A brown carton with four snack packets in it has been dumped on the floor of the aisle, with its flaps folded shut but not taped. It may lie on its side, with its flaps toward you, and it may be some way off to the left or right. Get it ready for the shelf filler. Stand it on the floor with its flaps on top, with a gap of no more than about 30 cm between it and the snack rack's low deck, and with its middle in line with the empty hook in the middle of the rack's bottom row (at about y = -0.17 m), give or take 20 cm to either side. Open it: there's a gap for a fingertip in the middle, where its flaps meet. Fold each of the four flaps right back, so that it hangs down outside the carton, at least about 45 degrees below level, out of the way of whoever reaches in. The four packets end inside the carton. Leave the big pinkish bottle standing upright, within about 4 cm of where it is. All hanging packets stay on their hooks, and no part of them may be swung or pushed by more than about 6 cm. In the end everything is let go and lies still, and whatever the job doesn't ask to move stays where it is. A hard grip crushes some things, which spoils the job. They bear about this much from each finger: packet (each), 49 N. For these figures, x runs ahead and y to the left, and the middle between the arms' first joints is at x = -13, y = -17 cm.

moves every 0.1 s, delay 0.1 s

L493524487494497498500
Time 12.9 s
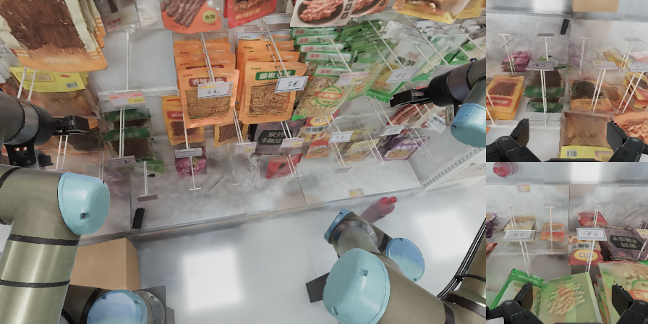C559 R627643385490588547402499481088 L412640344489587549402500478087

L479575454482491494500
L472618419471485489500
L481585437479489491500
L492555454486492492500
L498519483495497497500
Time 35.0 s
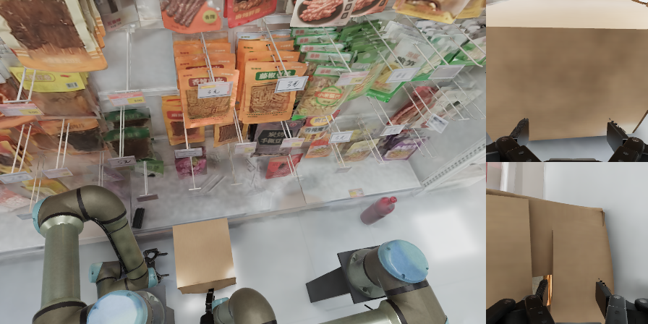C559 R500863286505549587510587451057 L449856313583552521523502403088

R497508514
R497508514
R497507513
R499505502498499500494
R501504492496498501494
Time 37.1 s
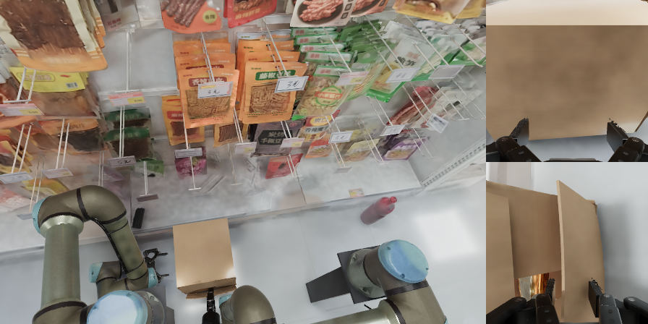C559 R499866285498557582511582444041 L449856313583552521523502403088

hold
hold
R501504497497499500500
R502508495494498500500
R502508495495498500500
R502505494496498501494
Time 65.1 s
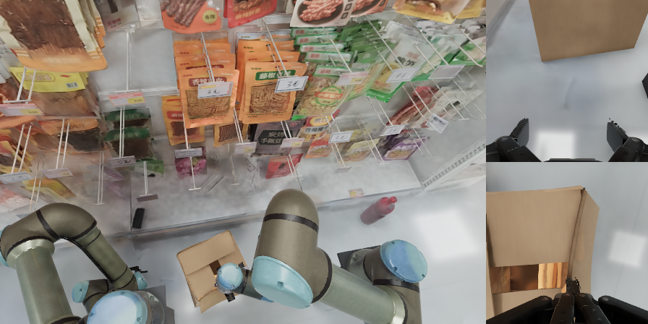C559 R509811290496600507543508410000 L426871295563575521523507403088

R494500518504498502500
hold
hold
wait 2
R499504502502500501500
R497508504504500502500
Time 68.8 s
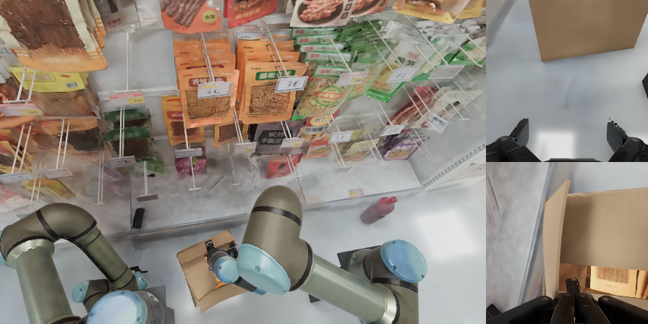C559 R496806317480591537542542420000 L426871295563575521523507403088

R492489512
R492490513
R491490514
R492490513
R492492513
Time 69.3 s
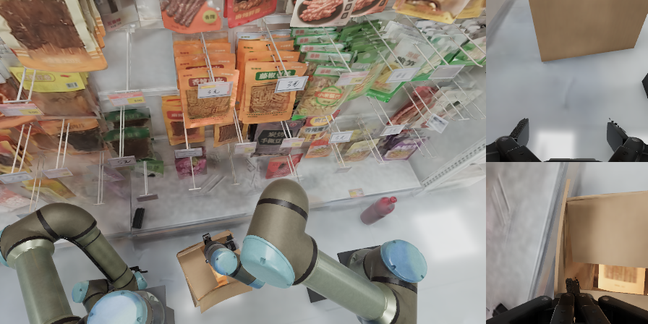C559 R493802323480591537542542420000 L426871295563575521523507403088

R492495514499500499500
R491496515
R491496514
R491498513498500500500
R491501514
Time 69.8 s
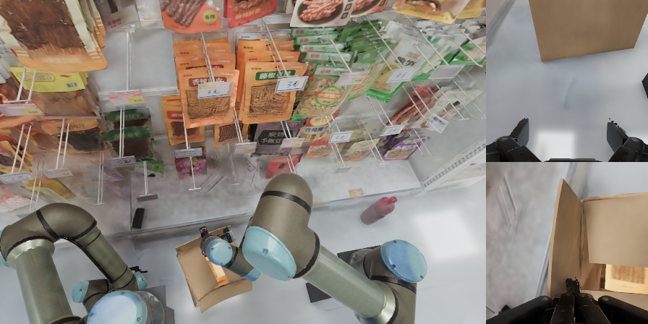C559 R490801329482591536543540419000 L426871295563575521523507403088

R491502515497500499500
R492502514
R493505513497500498500
R493507512497500498500
R494510512496500498500
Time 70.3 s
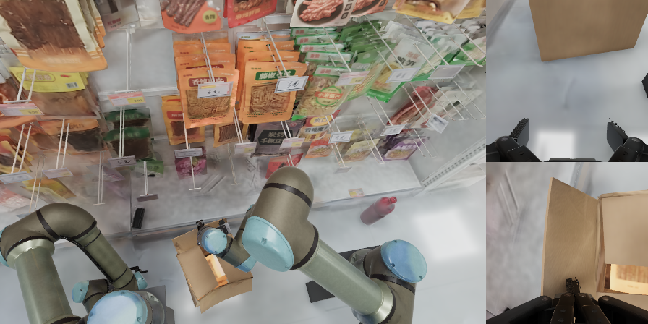C559 R486802335483593532543536418000 L426871295563575521523507403088

R495509510497500498500
R495510510496500498500
R495511509496500498500
R495513510496500498500
R495512509496500498500
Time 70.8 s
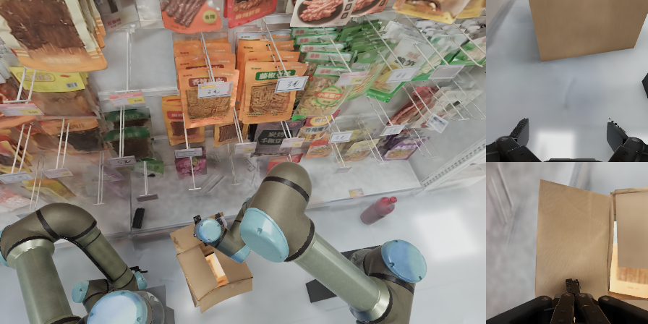C559 R484807339486595527545530416000 L426871295563575521523507403088

R496513507496500498500
R497514505495500498500
R498516504495500497500
R498514504495500497500
R499515501495500497500
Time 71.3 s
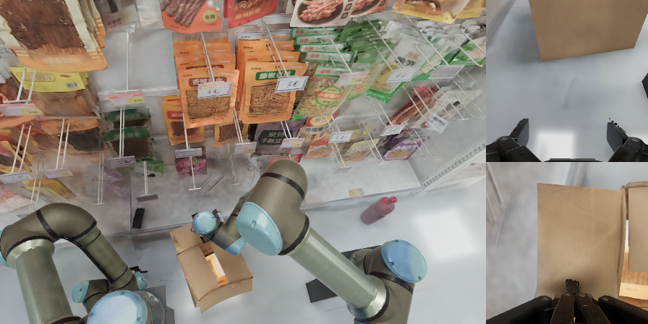C559 R483813342490598520545522414000 L426871295563575521523507403088

R500515499495500498500
R501517498495500497500
R501516499495500497500
R502515497494500497500
R503514494494500497500
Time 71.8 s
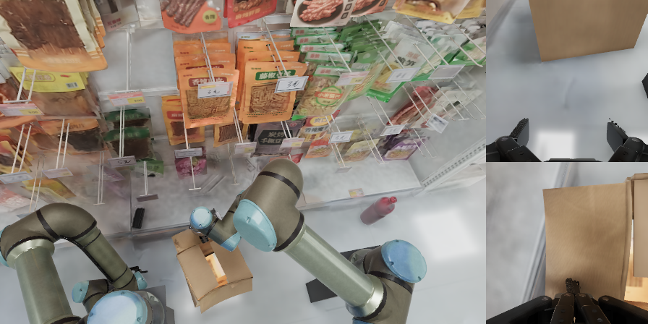C559 R483820342494599513546514412000 L426871295563575521523507403088

R505514491493500497500
R504513492494500497500
R505511491493500497500
R505510490493500496500
R507510488492500496500
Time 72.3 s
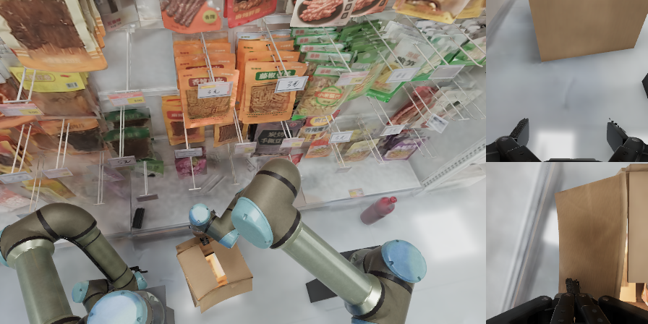C559 R485826338499600502547502412000 L426871295563575521523507403088

R505508491494500497500
R504499493498500498500
R503492494
R503486495501500500500
R501484498502500501500
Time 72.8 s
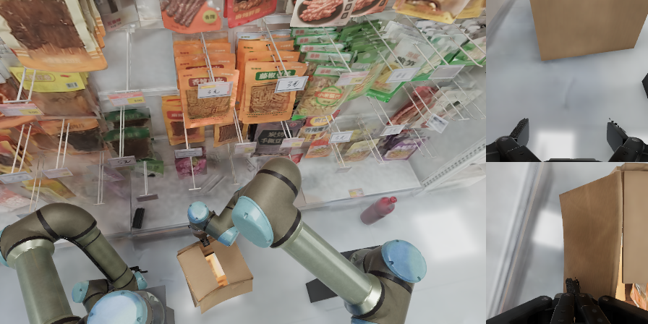C559 R486826336502600497546496411000 L426871295563575521523507403088

R499482500503500502500
R498482501503500501500
R498485501
R498485500502500501500
R500484498502500502500
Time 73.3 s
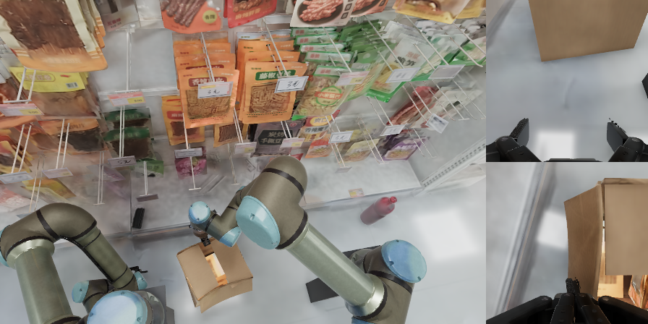C559 R486819336501600500546499411000 L426871295563575521523507403088

R500482498503500502500
R499482498
R499482498502500501500
R499481497502500501500
R500484498503500502500
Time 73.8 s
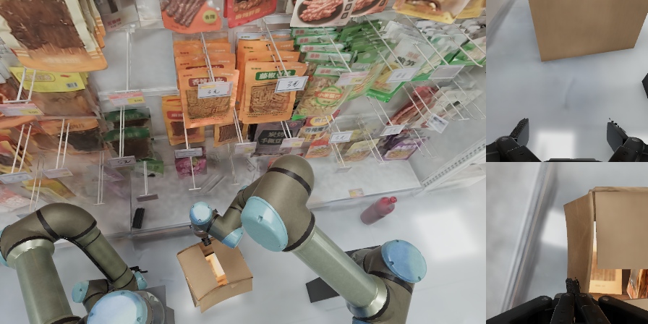C559 R487812335499600503546503411000 L426871295563575521523507403088

R499490499
R499496500
R498498500
R498498500
R499498500
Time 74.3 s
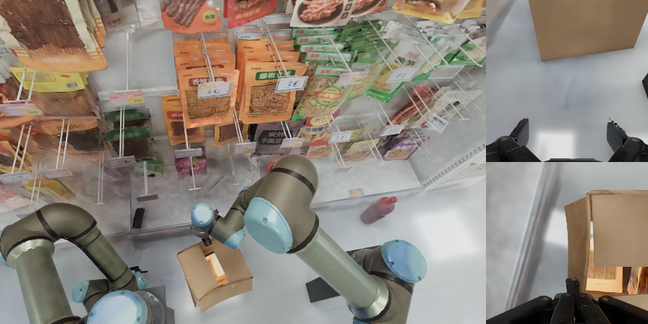C559 R487810334498600505546505411000 L426871295563575521523507403088

hold
hold
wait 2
R506503481500499496500
R521507440501499489500
R538510407503498483500
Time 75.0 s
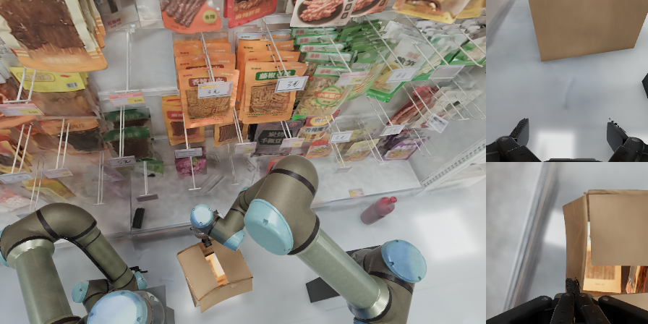C559 R488810330500600505547504412000 L426871295563575521523507403088

R539507416504498485500
R523503458502498492500
R507500489
hold
hold
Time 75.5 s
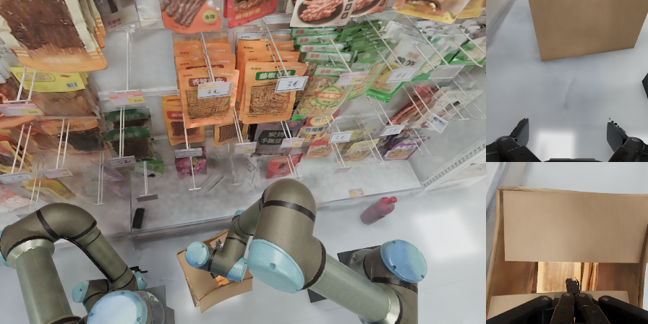C559 R499812306515598508549500413000 L426871295563575521523507403088

hold
R501505502501500498500
R502509502503500496500
R504515503504500494500
R506516501504500493500
R506517502504500493500
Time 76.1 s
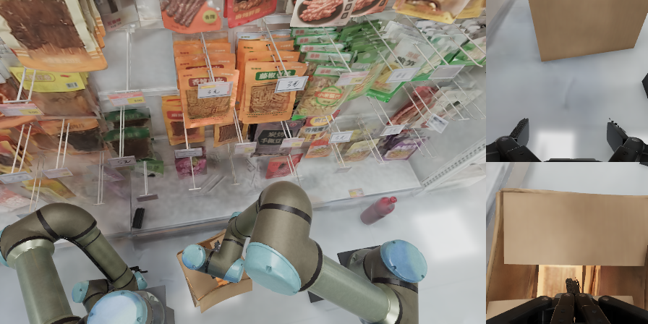C559 R500815307520597512549500413000 L426871295563575521523507403088

R505515501504500493500
R506516502504500493500
R507516503504500493500
R508517503504500492500
R506512502503500494500
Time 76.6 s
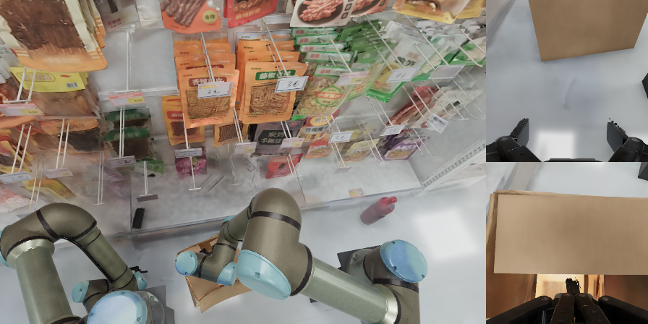C559 R502821308531594518549500413000 L426871295563575521523507403088

R506512502503500494500
R508513503503500494500
R509516504504500492500
R507511502503500495500
R504500501502500497500
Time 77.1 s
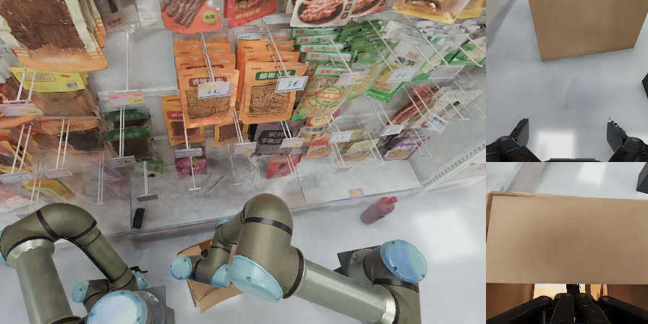C559 R505827310540589522549500413000 L426871295563575521523507403088

R503491500
R503485501
R502484501
R503483501
R503485502
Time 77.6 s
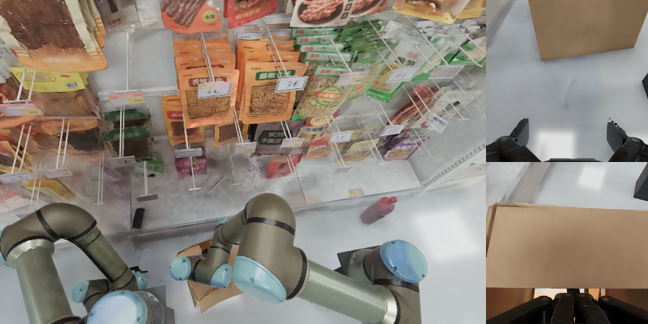C559 R506822310541588523549500413000 L426871295563575521523507403088

R504485503
R505485504
R506484504
R506486503
R506487504
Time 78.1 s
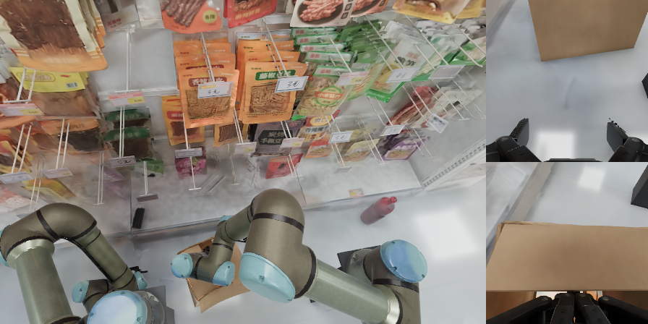C559 R508815311541588523549500413000 L426871295563575521523507403088

R507487505
R508486506
R508487505
R508488505
R509489506
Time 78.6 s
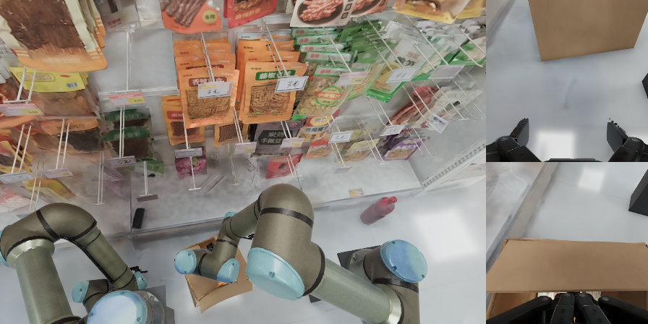C559 R512810313541588523549500413000 L426871295563575521523507403088

R510488506
R509489506
R510490506
R510491507
R512490508
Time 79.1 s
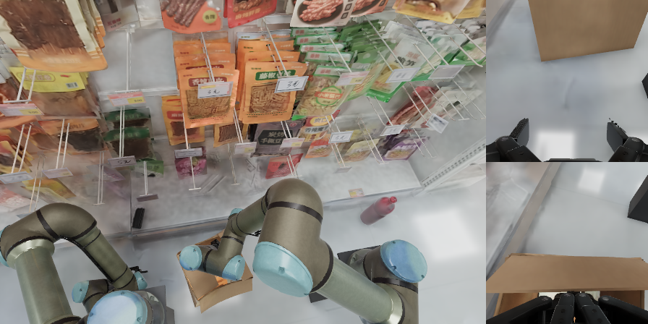C559 R516805315541588523549500413000 L426871295563575521523507403088

R511491507
R512493507499500501500
R512495508
R513495508
R511495507500500501500
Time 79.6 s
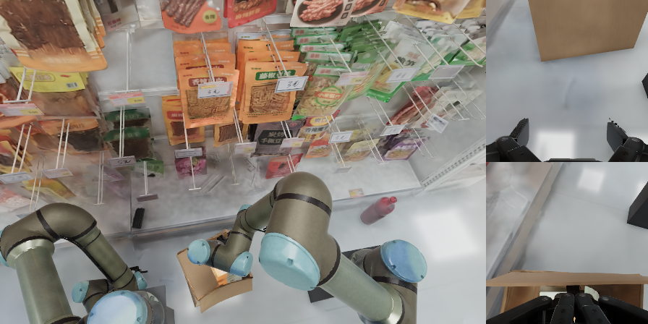C559 R521801319541589523549500413000 L426871295563575521523507403088

R512497507499500502500
R513500508498500503500
R514502509498500504500
R513501508499500503500
R512503507498500503500
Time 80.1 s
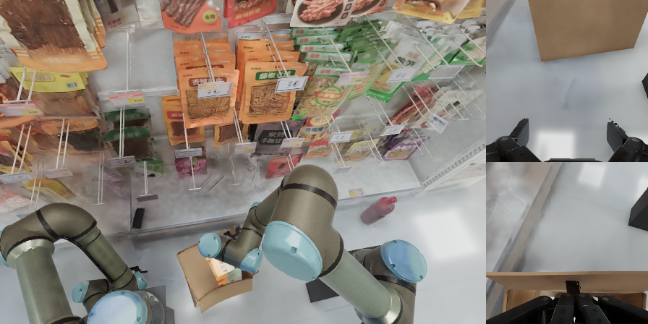C559 R527801322537590521549500413000 L426871295563575521523507403088

R512504507498500503500
R513506508498500504500
R512506507498500504500
R512509505498500503500
R511511505497500503500
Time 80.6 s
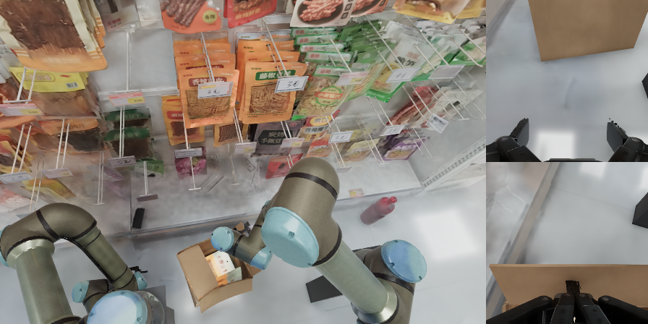C559 R532802325532593518549500413000 L426871295563575521523507403088

R511514505498500503500
R510512505498500504500
R509513503498500504500
R509514503497500504500
R508516504497500503500
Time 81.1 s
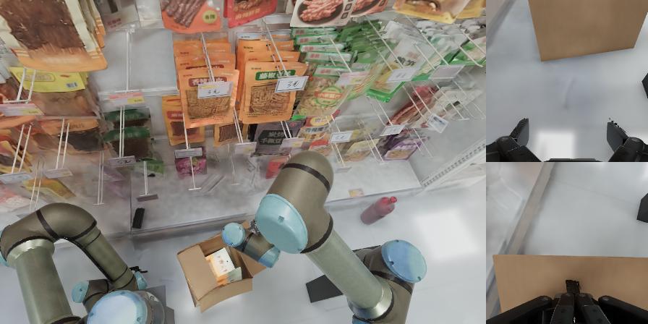C559 R536807327526595515549501413000 L426871295563575521523507403088

R508514503498500503500
R506515502498500503500
R505516501497500504500
R503518501497500505500
R503516501497500504500
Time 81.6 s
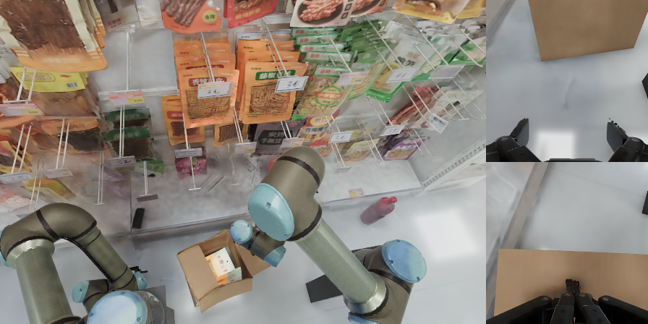C559 R539814329520597512549500413000 L426871295563575521523507403088

R501516499497500504500
R500516499497500505500
R498518498497500506500
R499516498497500505500
R497515496497500505500
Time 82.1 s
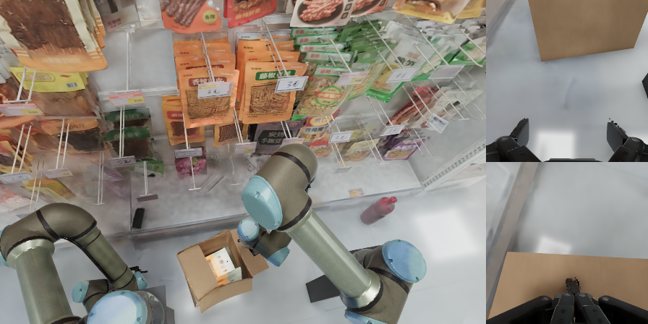C559 R538821329512599507549501413000 L426871295563575521523507403088

R494514496496500505500
R492515495496500506500
R492513496496500506500
R492512494497500506500
R490510493496500506500
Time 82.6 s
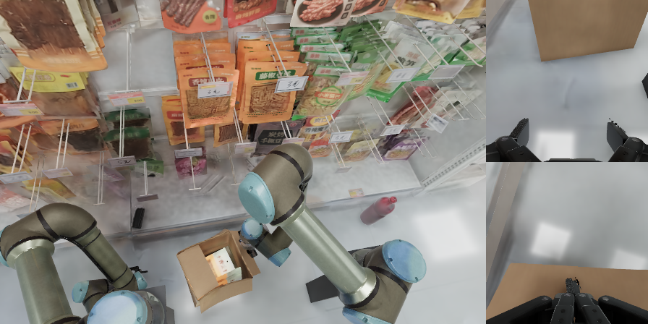C559 R535826327503600502549500413000 L426871295563575521523507403088

R488510492496500507500
R492508494497500506500
R497499497499500502500
R501490500
R502484501501500497500
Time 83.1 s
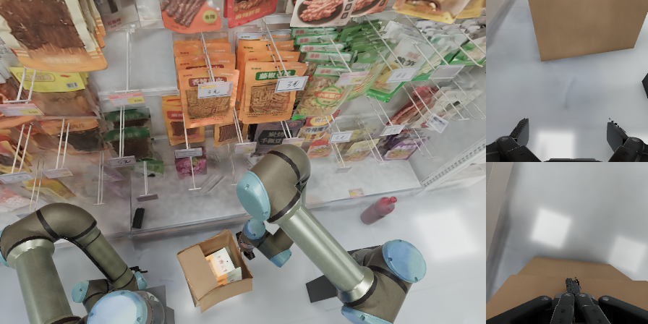C559 R532829325496600498549500413000 L426871295563575521523507403088

R501484500
R501484500502500497500
R501484500
R501487500
R500487500501500498500
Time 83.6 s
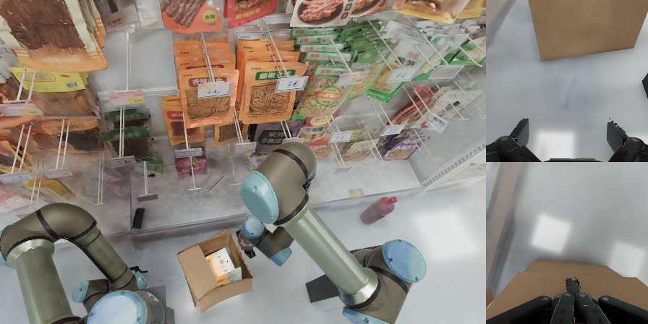C559 R532821325499600500549500413000 L426871295563575521523507403088

R499486499
R498483499501500497500
R499484498501500498500
R498484499502500497500
R498484498
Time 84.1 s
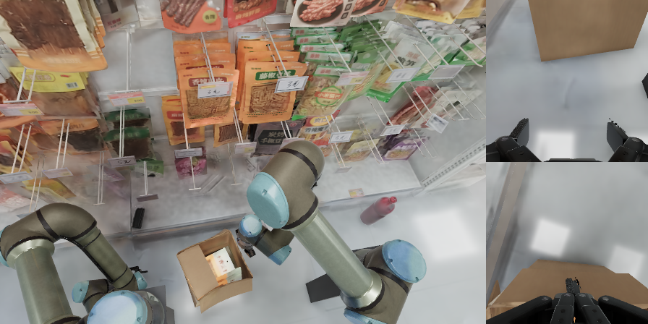C559 R532815325503600501549500413000 L426871295563575521523507403088

R498486499
R499492499
R500498499
hold
hold
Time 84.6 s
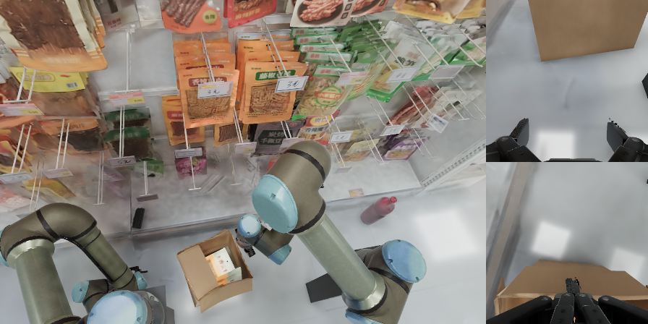C559 R531810324504600502549500413000 L426871295563575521523507403088

R468504491497500505500
R408507471491499516500
R385507459488498520500
R426503470492498513500
R479502489497499504500
R501501500
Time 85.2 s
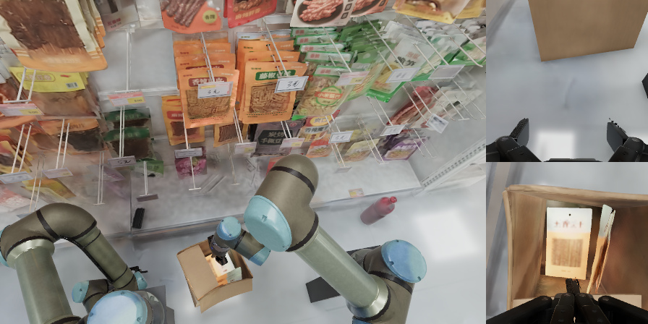C559 R500812314485599492550500414000 L426871295563575521523507403088

R501501500
hold
hold
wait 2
R498506499499500502500
R497511498497500504500
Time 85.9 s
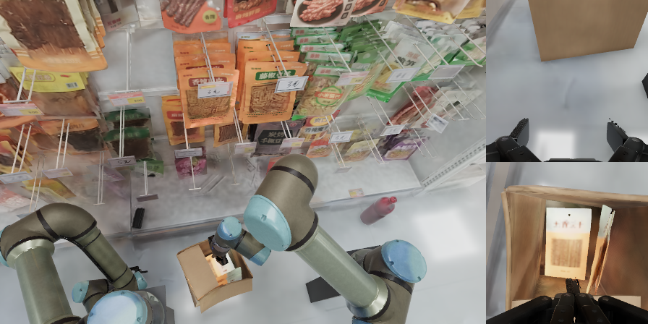C559 R501812314485598491551500414000 L426871295563575521523507403088

R496516498496500506500
R496516498496500506500
R496516498497500506500
R496516497497500506500
R495515497496500507500
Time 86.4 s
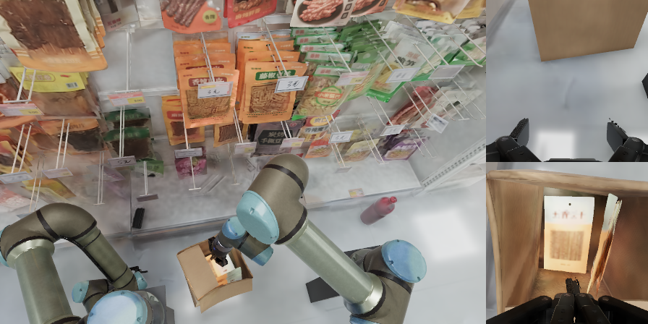C559 R499819313476596486551500414000 L426871295563575521523507403088

R494515496496500507500
R493514496496500507500
R494512496497500505500
R493511496496500506500
R492511495496500506500
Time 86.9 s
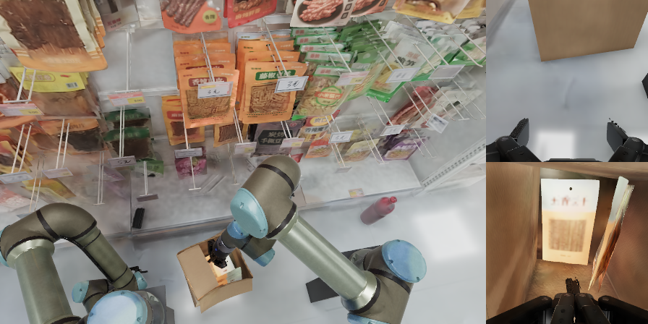C559 R496825311467592481551500414000 L426871295563575521523507403088

R491513495496500507500
R493510496497500505500
R496499498498500503500
R498489498
R498488499
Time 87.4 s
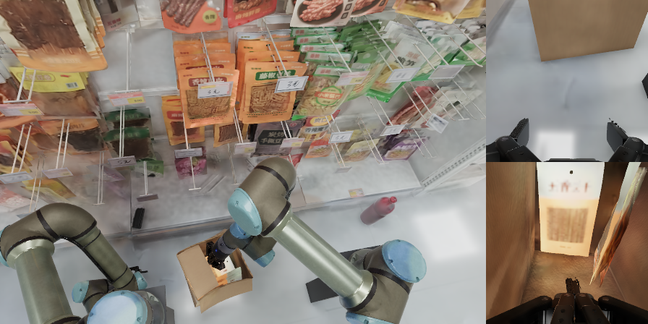C559 R493828309460588476551500414000 L426871295563575521523507403088

R497488500
R497487499
R497482498
R497482498
R496482498
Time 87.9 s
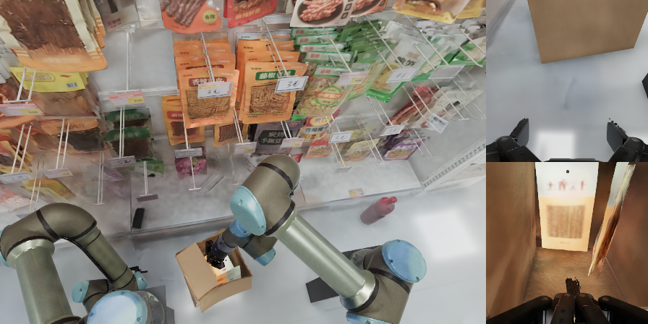C559 R493822309460588476550500414000 L426871295563575521523507403088

R495483497
R495483496
R495484497
R494485496
R492485496
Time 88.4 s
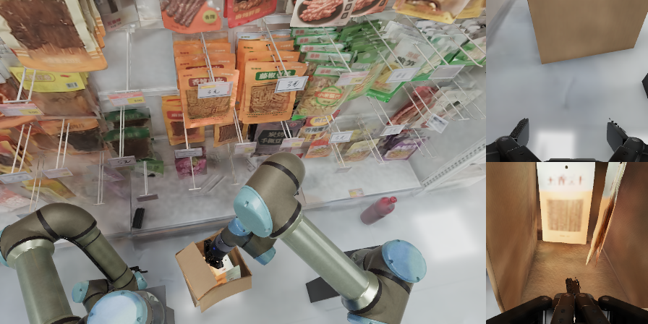C559 R491815308460588476551500414000 L426871295563575521523507403088

R491485494
R491485495
R491486494
R491486494
R490486494
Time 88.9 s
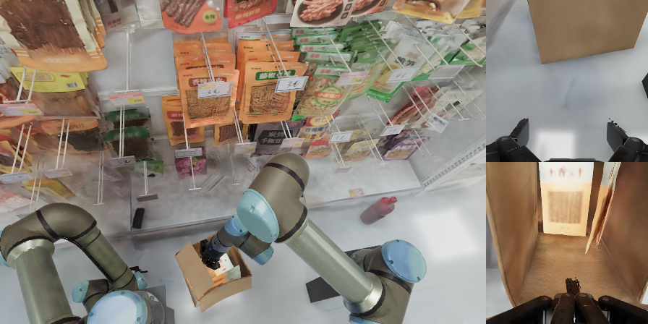C559 R487809306460588476551500414000 L426871295563575521523507403088

R490487494
R488488494
R488489493
R487488493
R488489493
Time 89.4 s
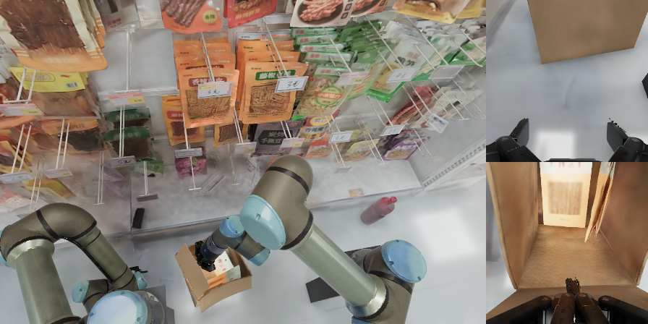C559 R483804303460588476551500414000 L426871295563575521523507403088

R487490493
R486492492
R485492492501500499500
R486493492
R486495492501500498500
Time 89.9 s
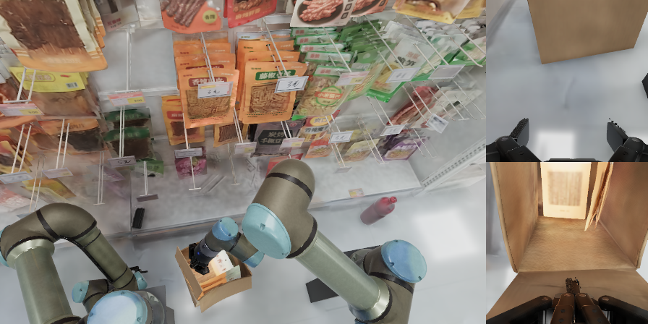C559 R477801300460589477550500414000 L426871295563575521523507403088

R486497492501500498500
R485498491502500497500
R486499492502500498500
R486501492502500497500
R486502492502500497500
